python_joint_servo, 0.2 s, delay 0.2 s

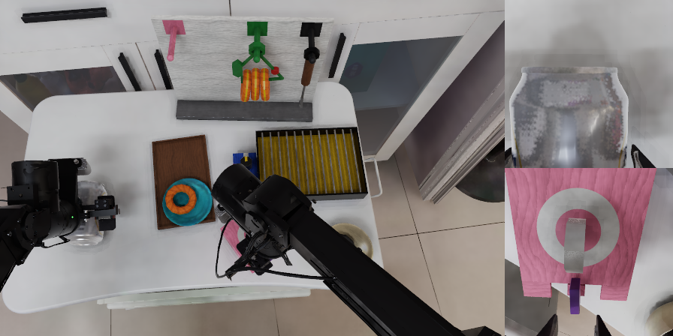R joints 47 119 118 -87 0 9, 278 -20 83, -4 -3 -100, 62 -79 0, 25. L joints 4 87 66 -39 -1 2, 356 330 38, 35 2 -94, 8 -100 0, 77. Camera 158 12 761, 38 0 -93, 1 -100 0
right.servo_j([0.829, 2.072, 2.061, -1.523, -0.005, 0.157])
right.gripper.move(0.025)
left.servo_j([0.073, 1.525, 1.158, -0.677, -0.023, 0.029])
left.gripper.move(0.077)

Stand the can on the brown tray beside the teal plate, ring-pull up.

right.gripper.move(0.026)
left.servo_j([0.074, 1.826, 1.574, -1.124, -0.019, 0.019])
left.gripper.move(0.078)
